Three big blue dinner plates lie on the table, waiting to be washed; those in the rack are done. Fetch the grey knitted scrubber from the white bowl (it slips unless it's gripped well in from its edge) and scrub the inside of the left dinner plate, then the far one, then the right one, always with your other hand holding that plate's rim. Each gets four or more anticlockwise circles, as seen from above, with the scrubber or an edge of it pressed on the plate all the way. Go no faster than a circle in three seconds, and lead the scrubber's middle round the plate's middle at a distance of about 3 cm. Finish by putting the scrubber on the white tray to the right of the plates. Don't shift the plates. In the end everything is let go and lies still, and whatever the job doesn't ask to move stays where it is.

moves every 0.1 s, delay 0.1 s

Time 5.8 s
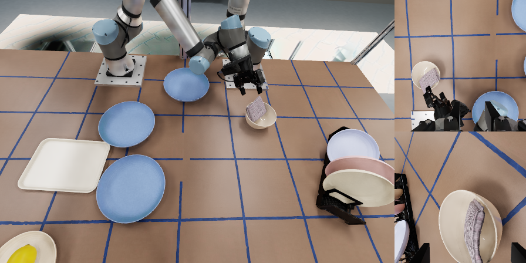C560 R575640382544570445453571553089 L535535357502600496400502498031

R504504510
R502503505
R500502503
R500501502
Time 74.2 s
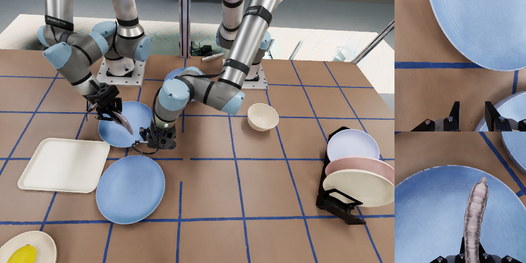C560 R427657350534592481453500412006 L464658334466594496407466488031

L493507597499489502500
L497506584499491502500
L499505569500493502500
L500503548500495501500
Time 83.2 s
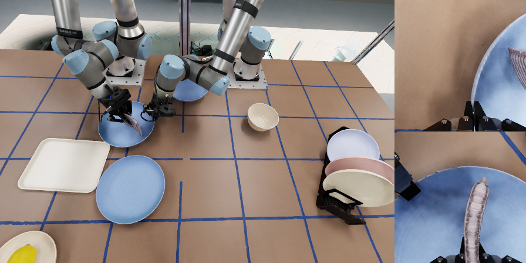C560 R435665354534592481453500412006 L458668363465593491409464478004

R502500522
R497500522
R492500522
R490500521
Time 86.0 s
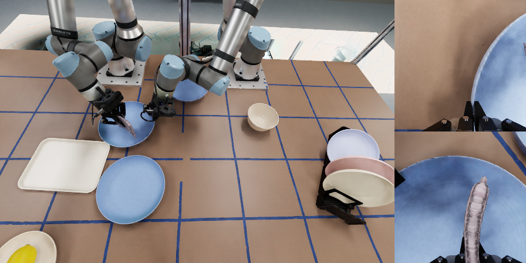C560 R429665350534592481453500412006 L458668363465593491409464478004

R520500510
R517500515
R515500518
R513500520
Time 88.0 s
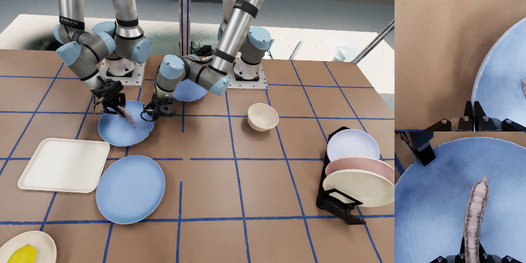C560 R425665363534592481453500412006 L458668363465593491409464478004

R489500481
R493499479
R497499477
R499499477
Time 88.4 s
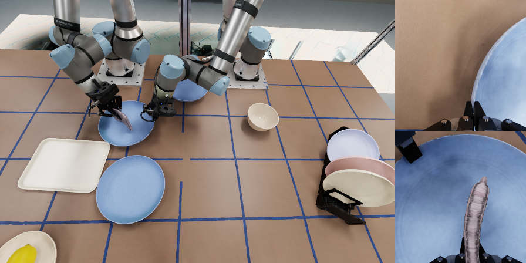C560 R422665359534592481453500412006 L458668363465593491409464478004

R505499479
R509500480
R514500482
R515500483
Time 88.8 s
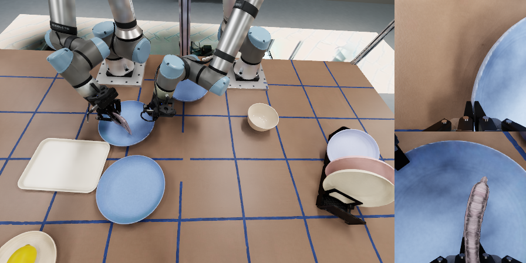C560 R423665354534592481453500412006 L458668363465593491409464478004

R518500488
R521500492
R523500496
R523500498
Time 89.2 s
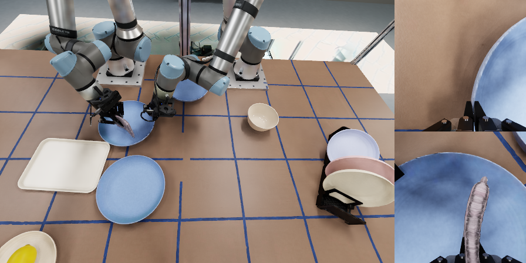C560 R427665351534592481453500412006 L458668363465593491409464478004

R522500504
R520500508
R519500513
R518500515
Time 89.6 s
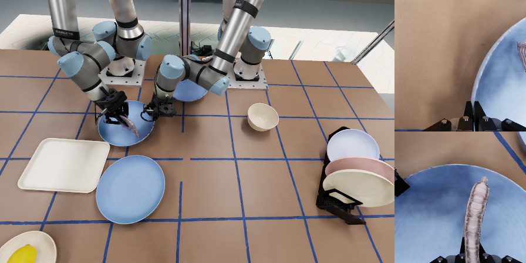C560 R432665351534592481453500412006 L458668363465593491409464478004

R514500518
R510500521
R506500523
R504500523
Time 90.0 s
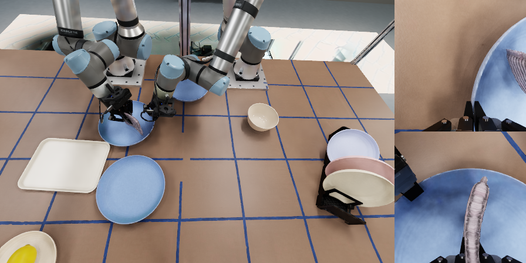C560 R435665355534592481453500412006 L458668363465593491409464478004

R498500522
R493500521
R489500521
R488500519
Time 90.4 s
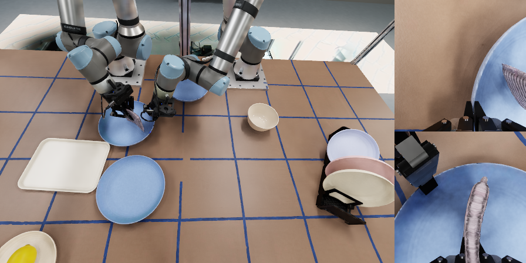C560 R435665360534592481453500412006 L458668363465593491409464478004

R484500515
R481500511
R479500508
R478500506
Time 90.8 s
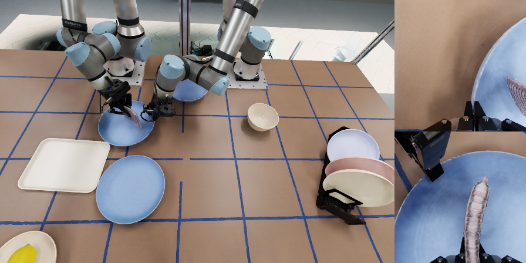C560 R432665364534592481453500412006 L458668363465593491409464478004

R479500501
R479500496
R480500491
R480500489
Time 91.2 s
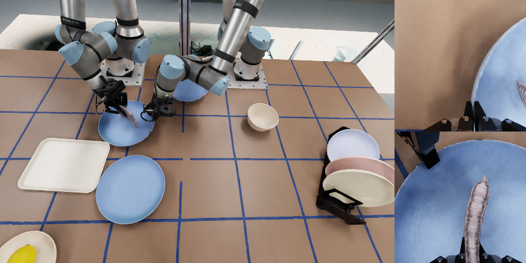C560 R427665364534592481453500412006 L458668363465593491409464478004

R484500485
R488500482
R491499479
R493499478
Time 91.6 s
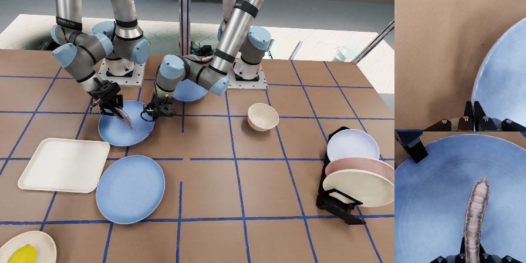C560 R423665361534592481453500412006 L458668363465593491409464478004

R498499478
R503500478
R507500478
R510500479
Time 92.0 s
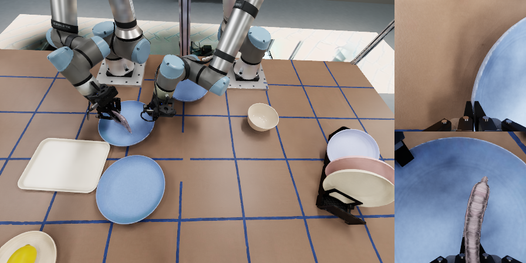C560 R422665356534592481453500412006 L458668363465593491409464478004

R514500483
R517500487
R520500490
R521500493
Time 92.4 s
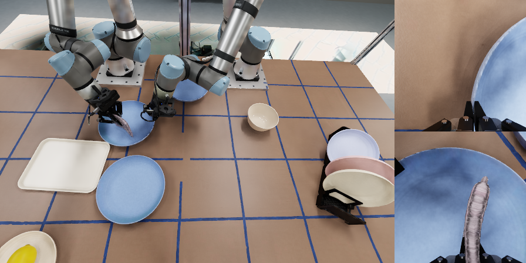C560 R425665351534592481453500412006 L458668363465593491409464478004

R522500498
R522499503
R522499506
R521499508
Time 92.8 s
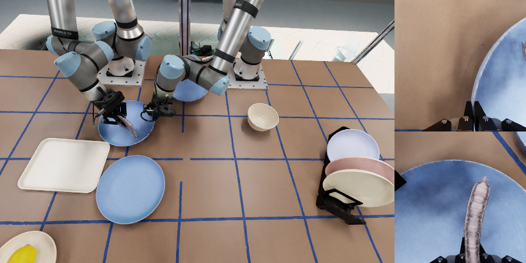C560 R430665351534592481453500412006 L458668363465593491409464478004

R518500513
R515500517
R512500520
R510500521
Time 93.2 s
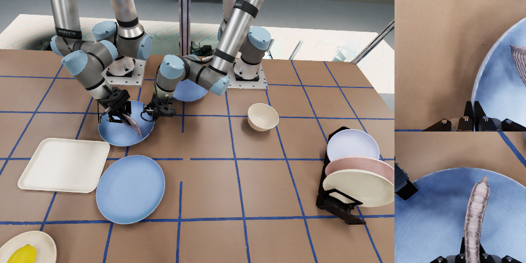C560 R435665354534592481453500412006 L458668363465593491409464478004

R505500522
R500500522
R496500523
R494500522
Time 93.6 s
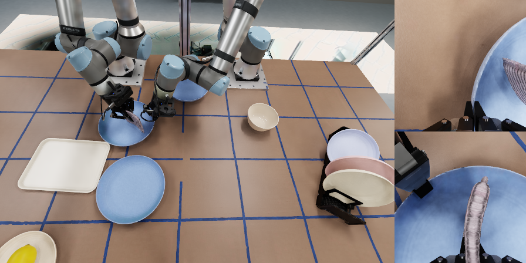C560 R436665358534592481453500412006 L458668363465593491409464478004

R489500519
R486500516
R482500514
R481500512
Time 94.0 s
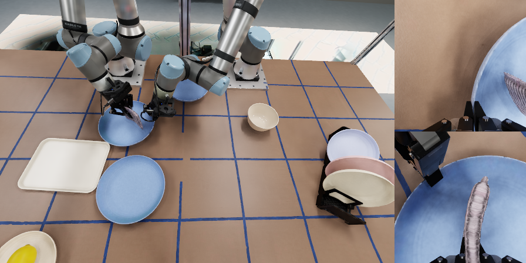C560 R433665363534592481453500412006 L458668363465593491409464478004

R480500507
R481500502
R481500499
R482500496
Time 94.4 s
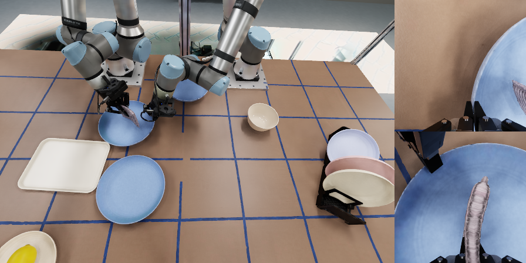C560 R429665365534592481453500412006 L458668363465593491409464478004

R482499495
R486499496
R487485496
R487470496
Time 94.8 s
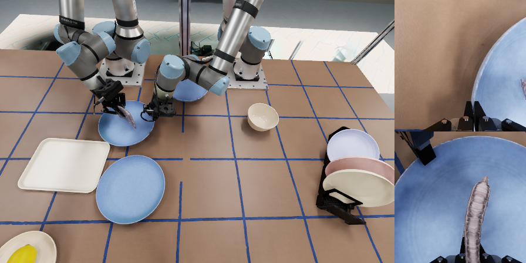C560 R425665364534592481453500412006 L458668363465593491409464478004

R490470496
R493476497
R496486498
R498493499
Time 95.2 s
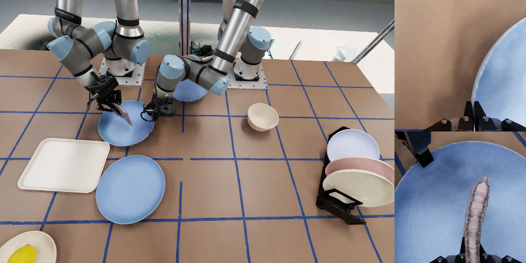C560 R422659363534592482453500412006 L458668363465593491409464478004

R500500500
R500500500
hold
hold
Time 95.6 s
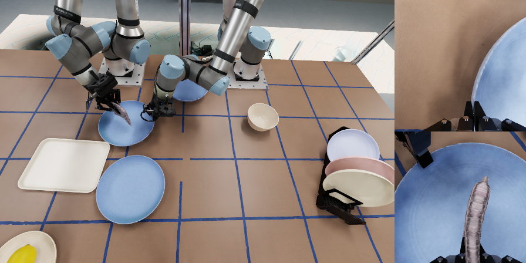C560 R422658363534592481453500412006 L458668363465593491409464478004

hold
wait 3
R500498500 L500500500500500499528
R500497500 L501500500500500499528
R500494500 L501499500500500499528
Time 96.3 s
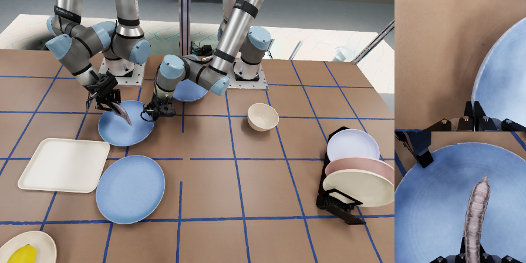C560 R422658363534592481453500412006 L459668363465593491409464478004

R500491499 L501499500500500500528
R495481495 L503486501500500500516
R490472492 L505473502
R484463487 L507458502
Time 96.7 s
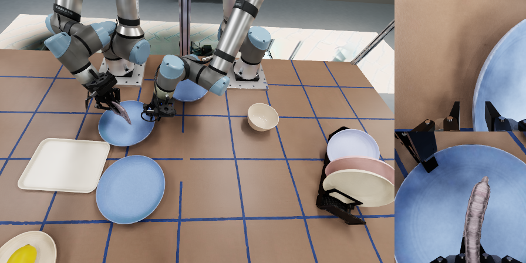C560 R422656363534592481453500412006 L459668363466594492409465478031

R479457483 L509448502
R475454480 L508441502
R472452478 L507436501
R471452477 L505434500500500501540
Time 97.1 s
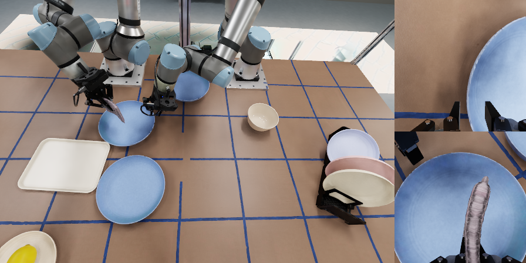C560 R417647359534592481453500412006 L461657364466594492409465478031

R470452477 L504433500500500501540
R477463482 L502448500500500501540
R484475488 L501463500499500501540
R491485493 L500478500499500500540
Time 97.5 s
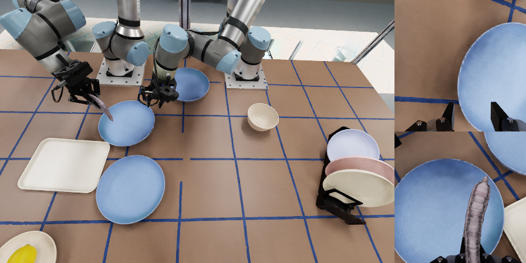C560 R411636354534592481453500412006 L462643364466594492409465477053

R496493496 L500488500499500500528
R498497498 L500493500500500500517
R499498499 L500495500500500500518
L499497500500500501507
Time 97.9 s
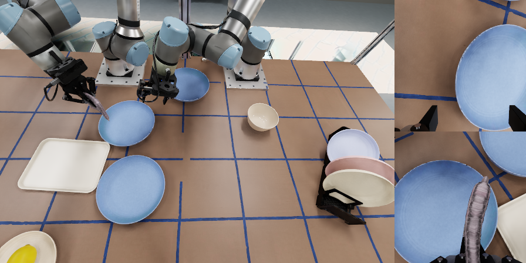C560 R409633353534592481453500412006 L462639364466594492409465478084

L499498500
hold
hold
hold
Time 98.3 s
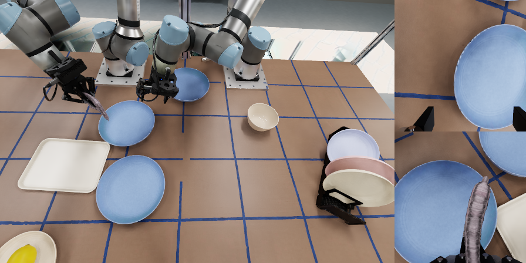C560 R409633353534592481453500412006 L462638364465593492409464478089

hold
L501502500
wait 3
R499501496501502498494
R496503487503507494494
R491507473506515488494
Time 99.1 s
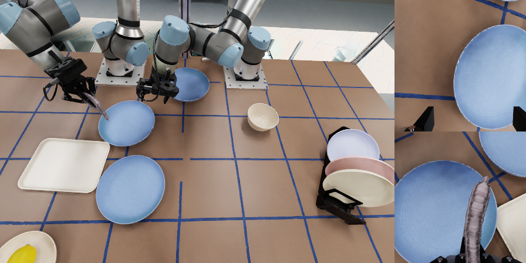C560 R409633353535592481452500412006 L462638364465593492409464478089

R484512457509525481494
R475518441513534475494
R466526429517542469494
R458535421521547464494
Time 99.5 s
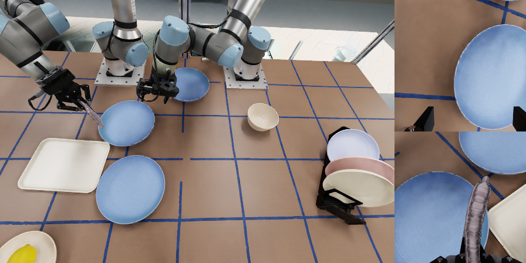C560 R406636344544588481438514423006 L462638364465593492409464478089

R450543418523550460494
R445550420524550459494
R443554426524547460494
R445554436523543463494
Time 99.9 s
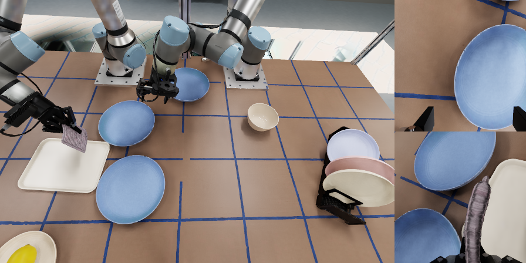C560 R396645324561575474423547457006 L462639364465593492409464477089

R451549449520536468494
R462539463515527475494
R475527477510517484494
R485516487506510490494
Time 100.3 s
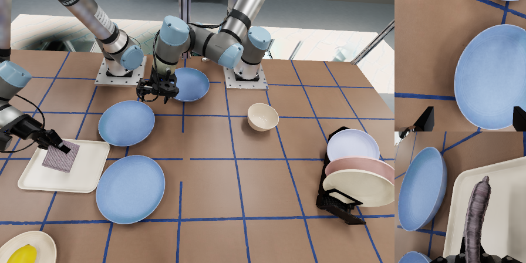C560 R384657311570562465431572491006 L462638364465593492409464477089

R492508493503505495494
R496504496501502498494
R498502498
R498501499
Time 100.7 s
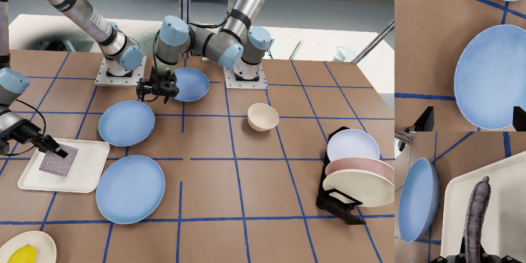C560 R382660309572559463436576497006 L462638364465593492409464478089

hold
hold
hold
hold
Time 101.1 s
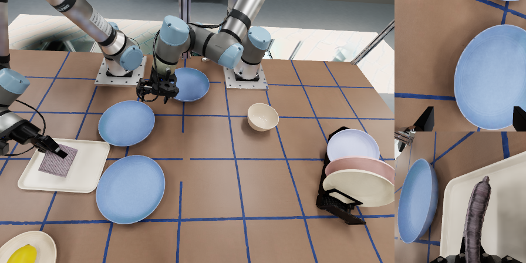C560 R381660309572559463436577498006 L462638364465593492409464478089

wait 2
R501506500
R501511500
R501515500
R501518500
R501516500
R501514500
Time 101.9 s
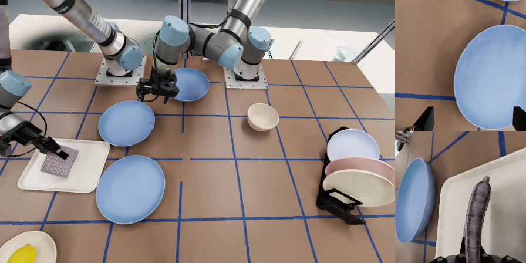C560 R381663308572559463436576497006 L462638364465593492409464478089

R501510501
R501507501
R501504501501500499528
R501503500501500500528
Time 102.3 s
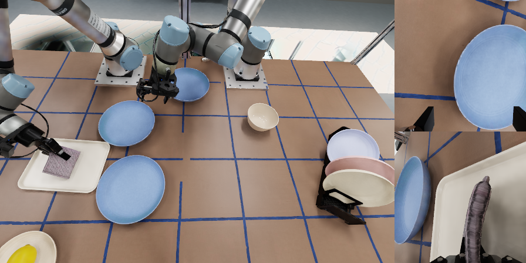C560 R381665308572559463436576497006 L462638364465593492409464478089

R500502500501500500528
R499501500500500500528
R493500500500500500524
R487498500500500500508
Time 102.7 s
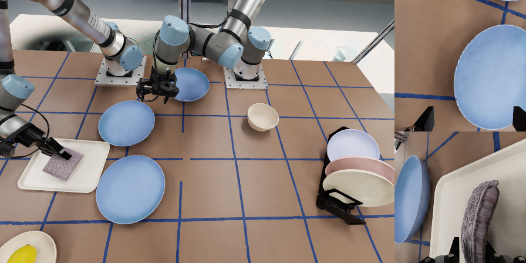C560 R381666309572559464436577498030 L462638364465593492409464478089

R481497500
R478497499
R481497499
R480497499
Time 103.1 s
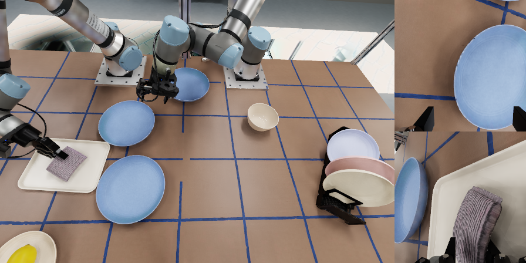C560 R377666308572559464436577498034 L462638364465593492409464478089

R479496499
R478495500
R476495500
R480495500
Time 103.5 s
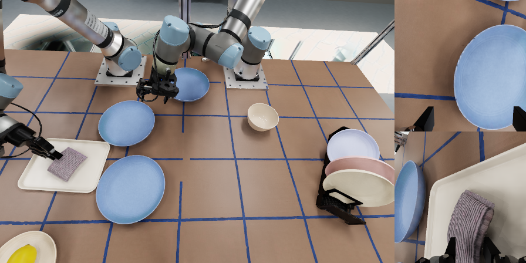C560 R373665308572559464436577498034 L462638364465593492409464478089

R480494500
R480493499
R479492499
R477491499
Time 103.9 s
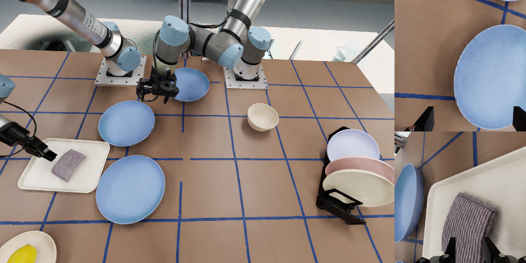C560 R368664308572559464436577498034 L462638364465593492409464478089

R482493500
R481484500
R480475500
R479461500500500500540
